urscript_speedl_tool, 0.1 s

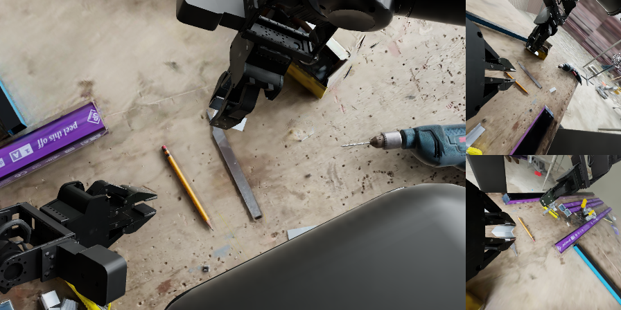R -15 772 208, -46 78 -43, -4 46 88, 26. L -119 763 82, 64 70 32, -13 51 -85, 16. Camera 898, 0 98 19, 100 0 0

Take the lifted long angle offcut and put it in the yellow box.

speedl(in_tool([-0.056, 0.061, -0.044, -0.43, -0.65, -0.92]), a=5) # right
rq_move(233) # right
speedl(in_tool([-0.033, 0.044, -0.022, -0.24, -0.39, -1.19]), a=5) # left
rq_move(216) # left
